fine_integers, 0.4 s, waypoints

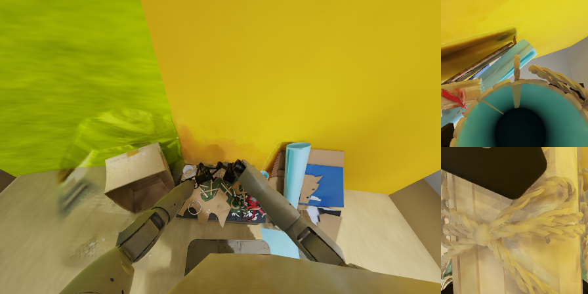R 534 11 214, 21 28 -94, 92 -37 10, 67. L 558 74 216, 38 -91 16, -17 10 98, 89. Base. Camera 157 61 1033, 60 0 -80, 1 -100 1
53393,1134,21404,-24591,-16875,-5144,6727,55788,7407,21638,14062,2004,4270,8881,0,0,0

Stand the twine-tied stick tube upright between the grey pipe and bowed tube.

53419,1123,21410,-24601,-16877,-5145,6017,56080,7510,21799,14025,2091,4303,7534,0,1,-2
